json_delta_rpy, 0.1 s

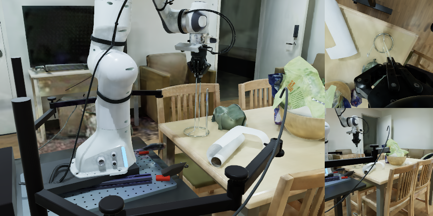R 492 246 269, 0 -1 -100, -27 96 -1, 5. Camera -256 -889 571, 42 85 -31, 90 -44 0

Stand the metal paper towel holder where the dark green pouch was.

{"arm": {"grip": 0.00}}
